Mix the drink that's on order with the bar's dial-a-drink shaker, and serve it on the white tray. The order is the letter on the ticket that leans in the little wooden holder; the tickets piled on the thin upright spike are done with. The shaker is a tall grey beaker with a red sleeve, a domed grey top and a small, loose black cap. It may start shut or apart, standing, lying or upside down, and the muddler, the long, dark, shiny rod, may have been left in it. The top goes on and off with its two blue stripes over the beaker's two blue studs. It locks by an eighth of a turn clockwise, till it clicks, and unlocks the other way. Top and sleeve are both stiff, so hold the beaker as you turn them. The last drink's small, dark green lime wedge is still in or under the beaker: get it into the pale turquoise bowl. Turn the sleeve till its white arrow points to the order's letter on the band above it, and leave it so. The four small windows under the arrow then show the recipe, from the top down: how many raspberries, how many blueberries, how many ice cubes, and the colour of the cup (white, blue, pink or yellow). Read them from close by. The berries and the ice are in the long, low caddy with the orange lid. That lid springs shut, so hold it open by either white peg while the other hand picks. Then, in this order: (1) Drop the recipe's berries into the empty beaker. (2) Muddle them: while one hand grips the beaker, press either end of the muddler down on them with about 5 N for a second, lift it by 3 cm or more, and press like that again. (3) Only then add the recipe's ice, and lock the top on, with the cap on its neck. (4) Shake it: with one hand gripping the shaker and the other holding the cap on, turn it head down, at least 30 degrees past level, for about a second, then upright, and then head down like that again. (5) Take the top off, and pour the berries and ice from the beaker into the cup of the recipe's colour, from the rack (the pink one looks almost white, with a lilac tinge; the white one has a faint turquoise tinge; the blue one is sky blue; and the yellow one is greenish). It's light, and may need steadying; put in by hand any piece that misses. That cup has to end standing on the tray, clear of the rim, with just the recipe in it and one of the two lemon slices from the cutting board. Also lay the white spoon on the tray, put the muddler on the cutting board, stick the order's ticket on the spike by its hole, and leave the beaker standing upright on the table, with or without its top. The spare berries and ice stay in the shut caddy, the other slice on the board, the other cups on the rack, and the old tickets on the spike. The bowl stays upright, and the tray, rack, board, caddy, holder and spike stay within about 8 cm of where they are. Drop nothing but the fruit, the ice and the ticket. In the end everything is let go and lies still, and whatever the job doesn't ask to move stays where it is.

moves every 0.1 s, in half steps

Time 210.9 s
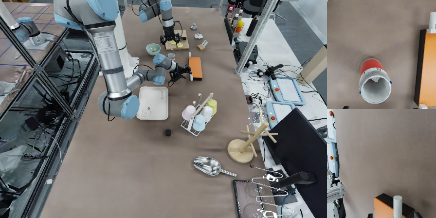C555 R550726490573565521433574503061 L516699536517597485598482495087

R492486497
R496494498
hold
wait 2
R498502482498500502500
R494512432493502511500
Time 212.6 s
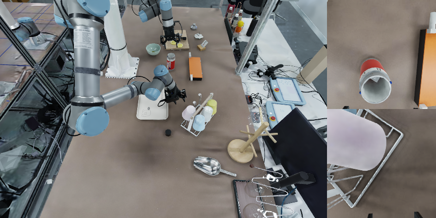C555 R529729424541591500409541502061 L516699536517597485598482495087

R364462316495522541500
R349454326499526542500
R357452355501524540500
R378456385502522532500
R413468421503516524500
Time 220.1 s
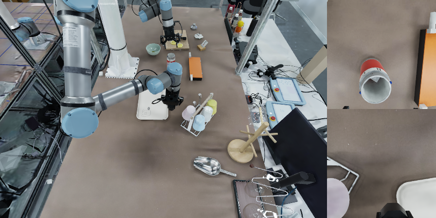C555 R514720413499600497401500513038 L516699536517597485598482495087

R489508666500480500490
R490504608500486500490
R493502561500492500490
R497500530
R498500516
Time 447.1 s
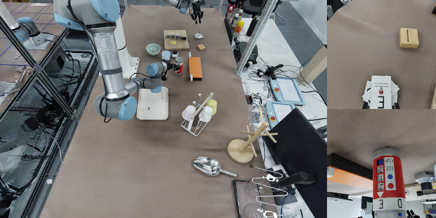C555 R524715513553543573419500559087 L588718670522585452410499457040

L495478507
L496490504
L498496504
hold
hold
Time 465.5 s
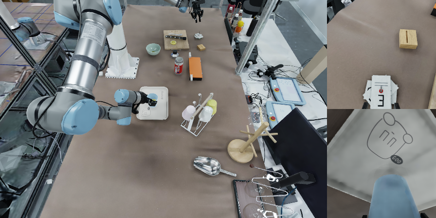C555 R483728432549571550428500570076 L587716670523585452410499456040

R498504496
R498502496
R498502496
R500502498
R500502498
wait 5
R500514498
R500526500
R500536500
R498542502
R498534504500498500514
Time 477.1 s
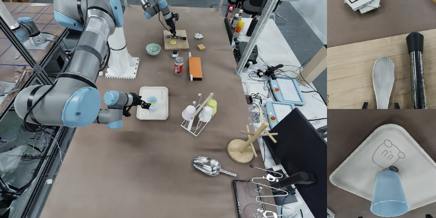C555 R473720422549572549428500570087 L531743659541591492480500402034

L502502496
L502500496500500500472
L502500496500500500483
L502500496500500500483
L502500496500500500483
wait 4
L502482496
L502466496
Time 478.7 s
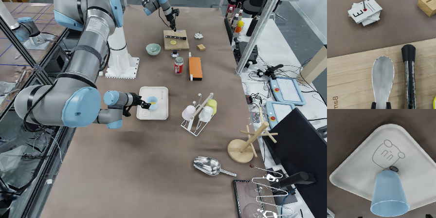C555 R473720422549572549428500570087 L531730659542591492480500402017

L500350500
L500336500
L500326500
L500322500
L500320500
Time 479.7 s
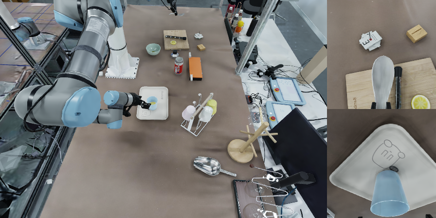C555 R473720422549572549428500570087 L531692659542591492480500402017

L500492498
L500496500
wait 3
L501502494500504500490
L505514475502510502490
L510532447504522504490
L516554412507536507490
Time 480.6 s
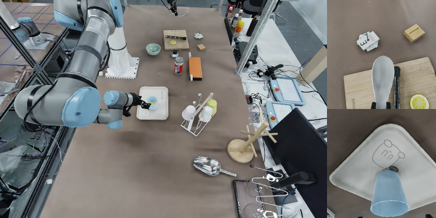C555 R473720422549572549428500570087 L531693656541591491476501403017

L518576371509552509490
L515596331511566511490
L508610290511580511490
L496620251512592513490
L493594297507574509490
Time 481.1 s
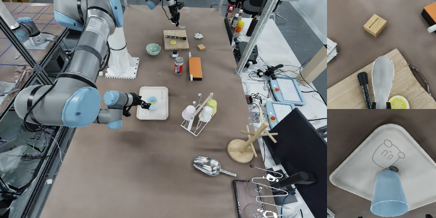C555 R473720422549572549428500570087 L533707631531593483444504417017

L478594269507580509490
L461592241505588509490
L464572289505572507490
L444574251503582508490
L420568219501590508490
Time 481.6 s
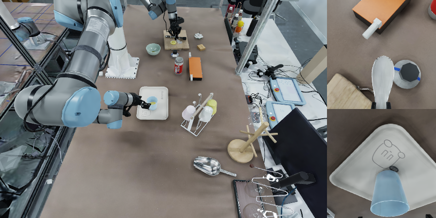C555 R473720422549572549428500570087 L529720596519595476415503447017

L430552270501572506490
L406546237497582506490
L426530307498560504490
L400526272494572505490
L374516243492580503490
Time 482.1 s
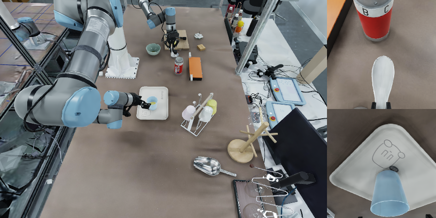C555 R473720422549572549428500570087 L517727561505595470401500483017

L394510289492566503490
L371498267490572503490
L358486260488574503490
L384486312490558503490
L371476305488562503490
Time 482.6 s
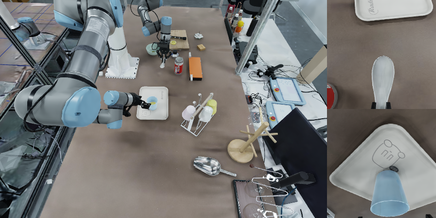C555 R473720422549572549428500570087 L499727527492594466402499520017

L370470315488558501490
L369464322488558501490
L380462343488550501490
L406468380490538501490
L435478421494526501490
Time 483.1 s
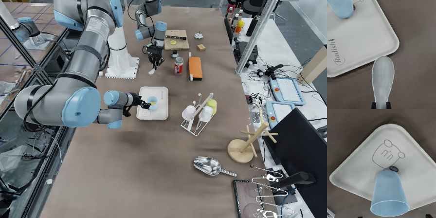C555 R473720422549572549428500570087 L481722503482592464411500546017

L461486454496516500490
L477492476498508500490
L488496487
L493498493
L495498494
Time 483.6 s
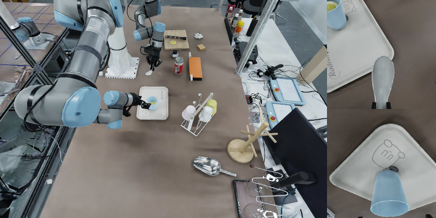C555 R473720422549572549428500570087 L478721499480591464413501550017

L496498496
L496498496
L496500496
L498500496
hold
L499504490
L499514470
L501530441
L502548407
L502564377
L497572353
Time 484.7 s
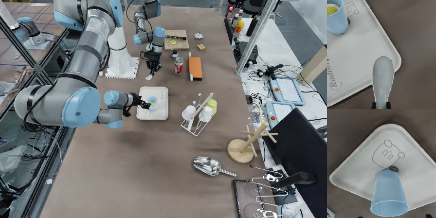C555 R473720422549572549428500570087 L478726489480591464414501550017

L494576338
L489572334
L484566339
L479556351
L477544372
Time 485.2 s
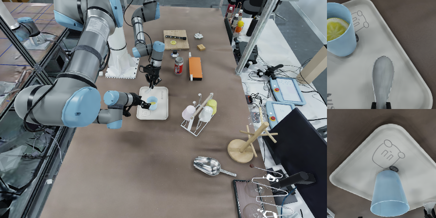C555 R473720422549572549428500570087 L477737465480591464414501550017

L478532396
L481520424
L486512451
L491504471
L494502483
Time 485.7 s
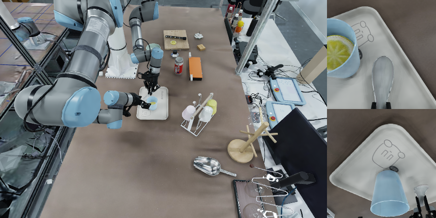C555 R473720422549572549428500570087 L475741455480591464414501550017

L497500490
L497498494
L498498496
L498498496
L498498496
L498498496
L500498496
L500498496
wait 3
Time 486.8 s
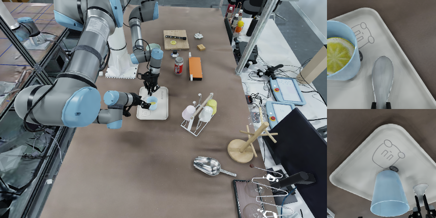C555 R473720422549572549428500570087 L475741454480591464414501550017

L498510498
L498522500
L498534500
L500538500
L500530500500500500519
L500520500500500500519
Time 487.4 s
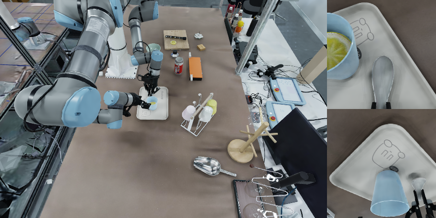C555 R473720422549572549428500570087 L475745453480591464413501550017

L500510500500500500519
L500506500500500500519
L498502500500500500514
hold
hold
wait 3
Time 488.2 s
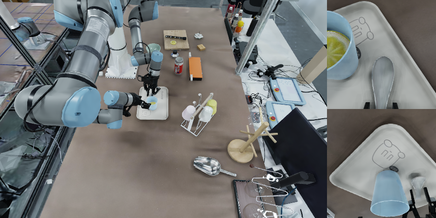C555 R473720422549572549428500570087 L474746453480591464413501550035

hold
hold
L505482511
L512460521
L520426534
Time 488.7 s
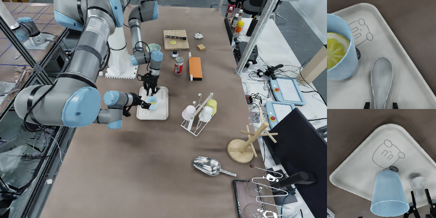C555 R473720422549572549428500570087 L474744454480591464413501550035

L527398543
L534378551
L534366554
L527396545
L520428532
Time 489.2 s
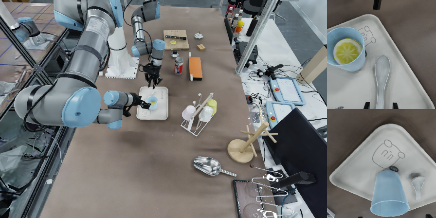C555 R473720422549572549428500570087 L478727460480591464413501550035

L512458521
L509480511
L507490505
L506496503
L504498502
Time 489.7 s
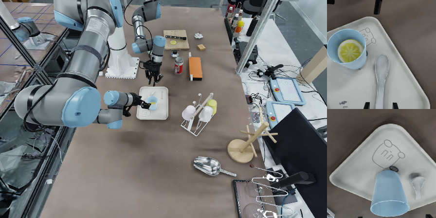C555 R473720422549572549428500570087 L479723462480591464413501550035

L504500502
L504500502
hold
hold
hold
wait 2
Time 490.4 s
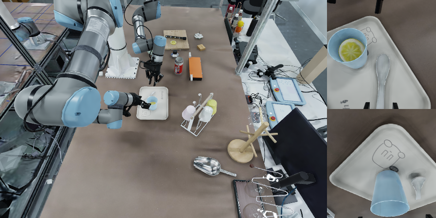C555 R473720422549572549428500570087 L480723462480591464413501550035

hold
hold
hold
hold
hold
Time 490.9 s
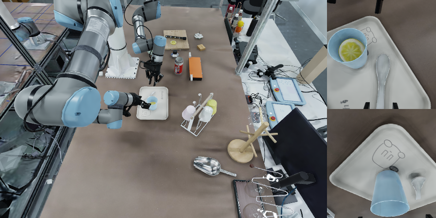C555 R473720422549572549428500570087 L480723462480591464413501550035

hold
hold
hold
hold
hold
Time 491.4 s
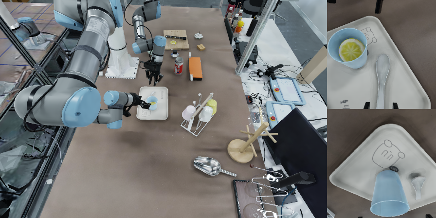C555 R473720422549572549428500570087 L480723462480591464413501550035

done
